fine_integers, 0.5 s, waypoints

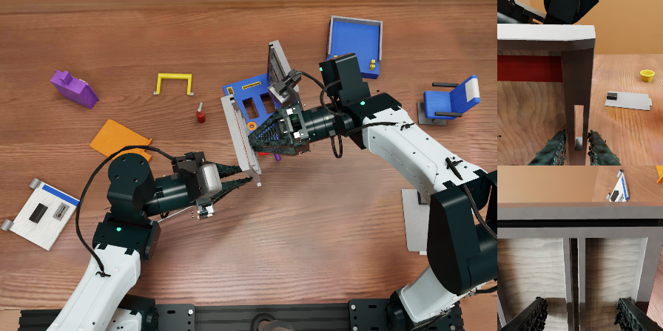R 296 26 215, -22 96 -18, 15 -15 -98, 41. L 230 47 237, 25 -96 -8, -96 -24 -11, 12. Camera 18 46 899, 33 -1 -95, -3 -100 0
29609,2589,21482,-17283,-2926,769,4093,23040,4682,23721,14174,-12285,14244,1189

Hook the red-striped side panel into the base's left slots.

30033,-197,22307,-17299,-2989,821,4086,23050,4618,23694,14148,-12145,14360,24
